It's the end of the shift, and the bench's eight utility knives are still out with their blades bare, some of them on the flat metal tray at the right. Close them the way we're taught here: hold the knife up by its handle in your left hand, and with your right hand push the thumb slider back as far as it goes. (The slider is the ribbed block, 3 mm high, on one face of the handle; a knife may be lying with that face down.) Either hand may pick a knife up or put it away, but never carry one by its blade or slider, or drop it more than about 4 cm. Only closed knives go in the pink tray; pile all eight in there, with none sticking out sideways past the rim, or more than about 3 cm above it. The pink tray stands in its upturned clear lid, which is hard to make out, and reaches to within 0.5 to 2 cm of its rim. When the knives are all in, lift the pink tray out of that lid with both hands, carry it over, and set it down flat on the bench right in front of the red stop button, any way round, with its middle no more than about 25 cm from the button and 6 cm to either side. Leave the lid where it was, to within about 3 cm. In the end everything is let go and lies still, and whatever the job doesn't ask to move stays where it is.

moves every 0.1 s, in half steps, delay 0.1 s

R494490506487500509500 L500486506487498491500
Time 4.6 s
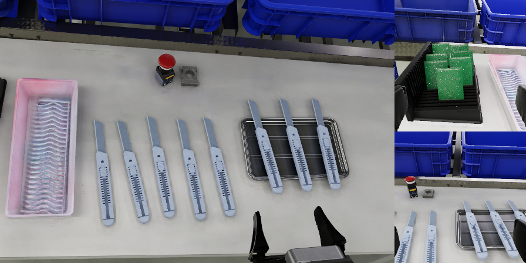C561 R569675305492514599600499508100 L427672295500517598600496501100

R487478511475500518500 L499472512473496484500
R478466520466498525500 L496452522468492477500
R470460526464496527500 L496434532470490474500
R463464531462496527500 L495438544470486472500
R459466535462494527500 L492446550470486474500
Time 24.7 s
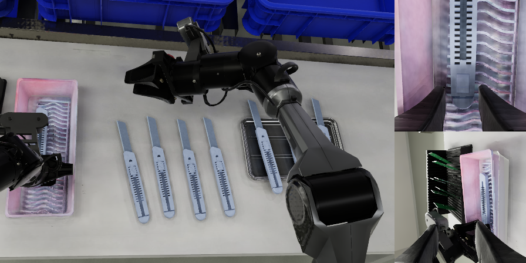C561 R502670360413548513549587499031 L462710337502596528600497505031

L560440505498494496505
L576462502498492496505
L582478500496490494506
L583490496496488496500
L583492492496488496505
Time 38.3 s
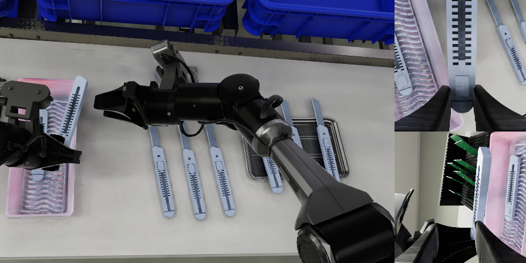C561 R493662346411542517544589511031 L476682334536589530593470479021

R538504549490500497500 L475558512494476530490
R537504545490500495500 L477552512496480528490
R535508537490502495500 L477542512498482526490
R534510533492502495500 L479538510498486524490
R525514520492500497500 L481526507499492518490
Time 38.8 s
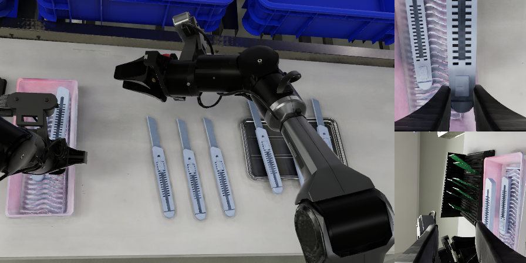C561 R499659356412542520545589509031 L472692336518594529598482495021

R521516516492500497500 L482522505499494518490
R521514514492500495500 L482520503499496518490
R519514514492498495500 L482518503499498518490
R519516512492500495500 L482518501499498518490
R517516511492500497500 L482516501499500516490
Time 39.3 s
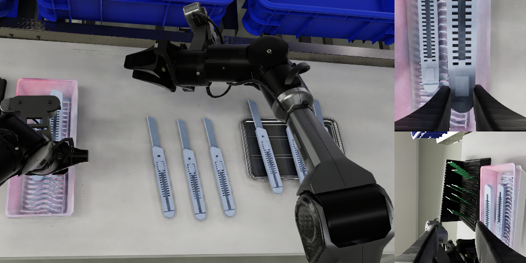C561 R502658360412543521545589508031 L471697337510595529599488503021

R517518511492500497500 L480516500499500516490
R515518507492500497500 L482510501499502514490
R515518507492500497500 L484506499499502514490
R515516509494500498500 L484502499499504512490
R515514509494500498500 L484502499499506512490
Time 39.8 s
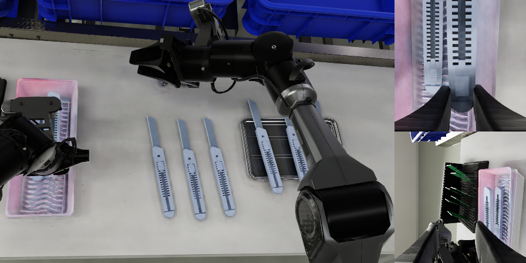C561 R504658362412543522545589507031 L471699337507596528599491506021

R514516505494500498500 L484502499501506512490
R510518501492498497500 L484502497501506512490
R508520501492498497500 L486502497499504510490
R506520498492498497500 L490502497500502506490
R508520501494498498500 L494502498
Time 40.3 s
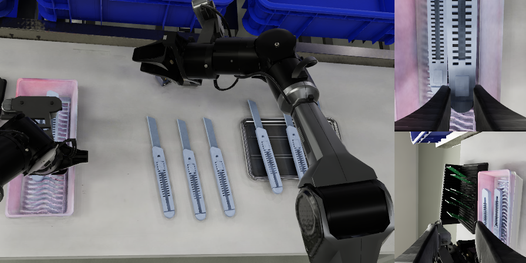C561 R505657363412543522545589507031 L469699337503596528600495504021

R508518501494500498500
R506516500494500498500
R502510498
R500504498
hold
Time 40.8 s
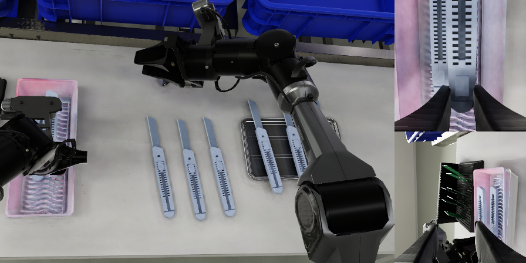C561 R506659363413545520546588504031 L469699337503596528600496504021

hold
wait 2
L500520500
L500540500
L502564502
L504574504
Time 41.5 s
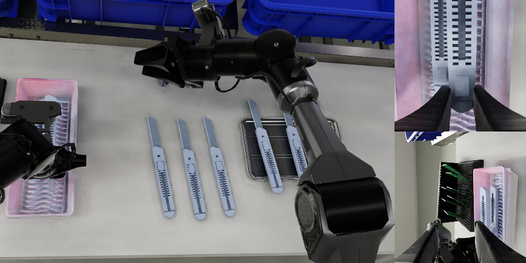C561 R506660363413545520546588504031 L468703337502596527600497504021

L506552506
L504524506
L503504508
L504498506
L502498504
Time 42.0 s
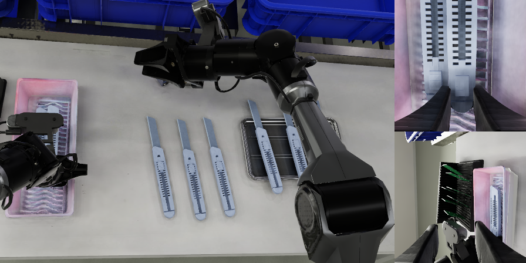C561 R506660363413545520546588504031 L468711337502596527600497504021

L502498504
L502498504500500498514
L502500504500500498511
L500500502500500500508
hold
